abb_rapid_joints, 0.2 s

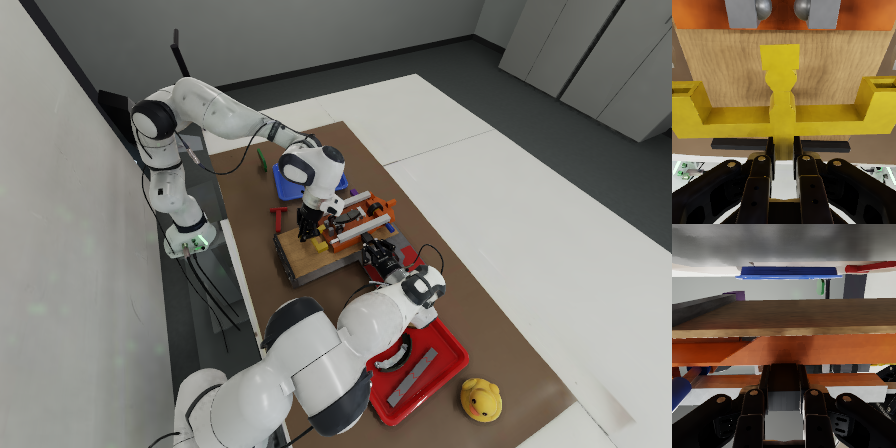R joints -9 38 19 -105 87 100 38, 591 -61 123, -6 100 1, -100 -6 1, 25. L joints -12 12 -35 -105 -7 101 -44, 375 25 155, -37 -1 -93, 5 -100 -1, 17. Camera 245 -528 951, 26 55 -79, 90 -43 0
T_ROB_R: MoveAbsJ [-9.1,37.5,19.0,-105.0,86.6,100.4,38.2], vmax, fine, tool0;
T_ROB_R: g_MoveTo 25.4;
T_ROB_L: MoveAbsJ [-11.8,12.0,-35.2,-104.5,-7.3,100.6,-44.3], vmax, fine, tool0;
T_ROB_L: g_MoveTo 16.8;

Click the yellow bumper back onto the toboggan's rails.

T_ROB_R: g_MoveTo 0.0;
T_ROB_L: MoveAbsJ [-11.6,11.5,-35.3,-104.5,-7.5,100.3,-43.5], vmax, fine, tool0;
T_ROB_L: g_MoveTo 0.1;
